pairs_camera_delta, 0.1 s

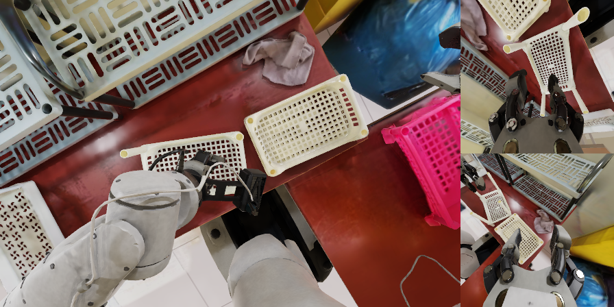R 318 -151 360, -83 -36 44, 36 -93 -9, 61. L -43 35 501, 24 -17 96, -19 96 21, 40. Camera 733, 0 10 -100

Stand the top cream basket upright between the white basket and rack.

R: position x=-1 y=+0 z=+0 rotation rx=+0.0 ry=-0.1 rz=+0.0 grip=-1 | L: position x=+34 y=-9 z=+5 rotation rx=+2.7 ry=-1.8 rz=+9.3 grip=+1
